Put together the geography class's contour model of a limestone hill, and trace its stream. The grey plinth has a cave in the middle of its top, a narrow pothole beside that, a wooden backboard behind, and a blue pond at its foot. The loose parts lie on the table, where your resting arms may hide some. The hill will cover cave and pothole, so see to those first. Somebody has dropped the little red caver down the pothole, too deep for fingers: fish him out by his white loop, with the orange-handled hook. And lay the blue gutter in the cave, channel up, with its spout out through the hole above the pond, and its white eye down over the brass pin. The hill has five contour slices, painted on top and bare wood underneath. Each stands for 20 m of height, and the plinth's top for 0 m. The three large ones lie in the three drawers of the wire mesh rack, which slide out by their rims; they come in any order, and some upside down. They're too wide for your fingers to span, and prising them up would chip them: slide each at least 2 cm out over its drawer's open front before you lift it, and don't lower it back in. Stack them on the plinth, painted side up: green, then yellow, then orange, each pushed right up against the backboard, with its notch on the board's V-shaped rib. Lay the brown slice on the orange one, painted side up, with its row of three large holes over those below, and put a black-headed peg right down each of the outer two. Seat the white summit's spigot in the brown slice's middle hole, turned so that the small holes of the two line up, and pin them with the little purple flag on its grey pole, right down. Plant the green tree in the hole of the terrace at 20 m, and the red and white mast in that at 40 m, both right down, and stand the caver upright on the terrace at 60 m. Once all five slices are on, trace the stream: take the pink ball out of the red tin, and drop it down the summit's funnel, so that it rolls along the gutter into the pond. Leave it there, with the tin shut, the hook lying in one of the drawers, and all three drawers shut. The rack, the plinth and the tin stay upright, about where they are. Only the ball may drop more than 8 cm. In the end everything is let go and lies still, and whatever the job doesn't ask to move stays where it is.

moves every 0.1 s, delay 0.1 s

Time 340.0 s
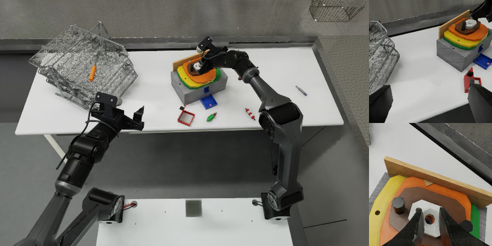C561 R520676424454564561570484570015 L459653351525547585596502471084

R502494497
R502499499
R502498499
R501498499
R501498499
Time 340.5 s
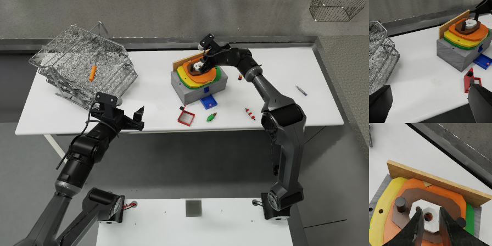C561 R521673423454564561570483570015 L459653351525547585596502471084

hold
hold
hold
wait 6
R490502488498497499500
R481504476496494498500
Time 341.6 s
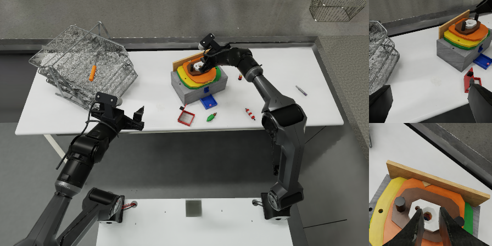C561 R521673423455564562570483569015 L459653351525547585596502471084

R473505467494491498500
R477504475495493498500
R478509475495493498494
R479515473493493497494
R475520468492492496500
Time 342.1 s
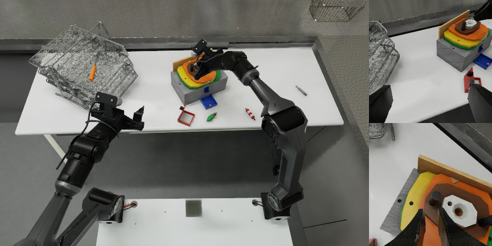C561 R514674413451569553563486576011 L459653351525547585596502471084

R473524466491491495500
R474526466490491495500
R475527467490491494500
R483521477493493496500
R484525477492493495500
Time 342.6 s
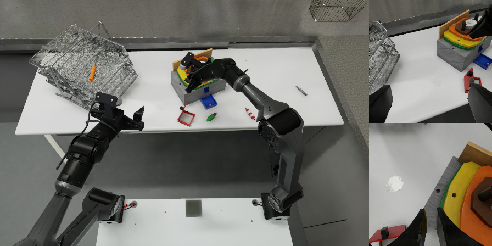C561 R504681400450577540554491584010 L459653351525547585596502471084

R483532475491493494500
R479538471489492493500
R478543470488491492490
R479546469488491492490
R483541473489492493500
